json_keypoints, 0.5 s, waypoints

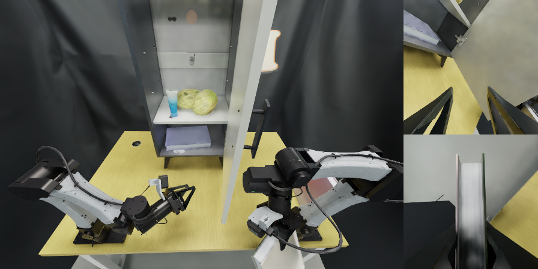R -97 -220 222, -57 4 -82, 70 55 -46, 32. L 76 40 213, 65 -76 3, -57 -47 67, 60. Camera -250 -5 723, 79 -1 -61, -1 -100 0
{"right": {"points": [-29.2, -225.5, 320.3, -115.6, -234.6, 233.5, -78.9, -206.2, 209.7]}, "left": {"points": [-1.8, 130.9, 209.5, 53.4, 21.3, 240.2, 99.3, 58.5, 186.5]}}

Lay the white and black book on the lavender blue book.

{"right": {"points": [-95.6, -205.0, 344.5, -164.0, -215.4, 246.0, -150.2, -204.0, 237.2]}, "left": {"points": [-39.3, 146.8, 197.4, -15.2, 23.4, 210.7, 47.9, 57.8, 176.0]}}
